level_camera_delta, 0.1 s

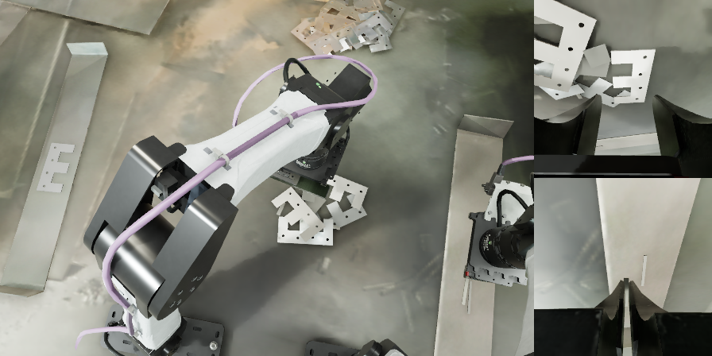R 338 634 64, 12 98 13, 96 -9 -26, 4. L 104 637 228, 5 100 6, 40 -8 91, 53. Camera 696, 0 94 34, 100 0 0

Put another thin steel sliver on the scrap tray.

R501502503498500502496 L501504501498500501492
